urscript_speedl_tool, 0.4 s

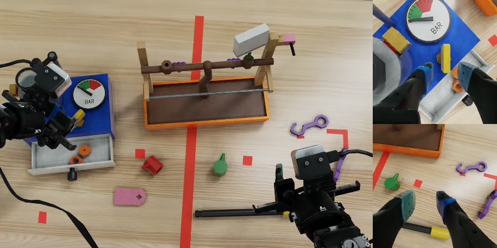R 172 761 189, -17 64 75, 97 0 23, 23. L -221 805 293, 36 86 36, 78 -7 -62, 29. Camera 910, 0 94 33, 100 0 0

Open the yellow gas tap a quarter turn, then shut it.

speedl(in_tool([0.000, 0.000, 0.000, 0.00, 0.00, 0.00]), a=5) # right
rq_move(195) # right
speedl(in_tool([-0.002, -0.008, 0.031, 0.00, 0.00, 0.00]), a=5) # left
rq_move(173) # left
